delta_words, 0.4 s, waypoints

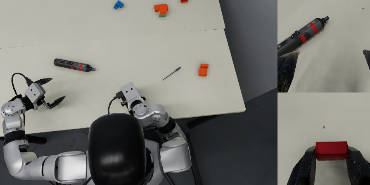R -37 828 234, -39 64 66, 86 -1 51, 31. L -305 789 238, 67 44 60, 61 14 -78, 81. Camera 880, 1 96 27, 100 -1 0

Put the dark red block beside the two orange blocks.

R left 1 up 1 near 7 tipnear 1 ccw 1 close 10 L right 0 tipaway 0 open 1
